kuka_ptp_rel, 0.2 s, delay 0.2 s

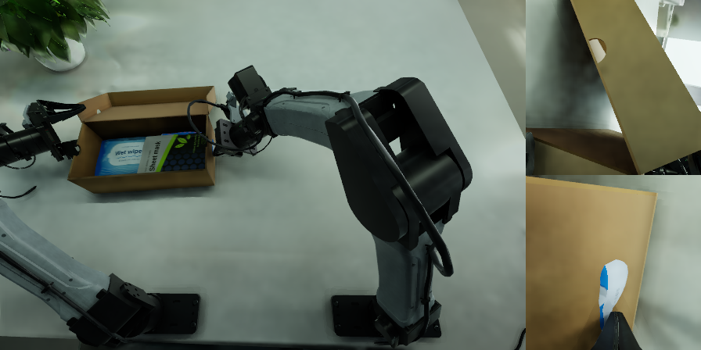R joints 33 125 83 -21 -37 32, 351 121 37, -3 70 -71, 16 -70 -70, 0. L joints 47 140 104 -68 70 9, 402 436 74, 64 -69 -34, 30 -18 94, 96. Camera 59 -2 572, 39 2 -92, 1 -100 -1

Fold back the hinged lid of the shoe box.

R: PTP_REL {A1 0.01, A2 0.00, A3 0.00, A4 0.04, A5 -0.12, A6 0.00}
L: PTP_REL {A1 -0.08, A2 0.03, A3 0.15, A4 -0.10, A5 -0.16, A6 -0.25}
L: GRIP(97.5)
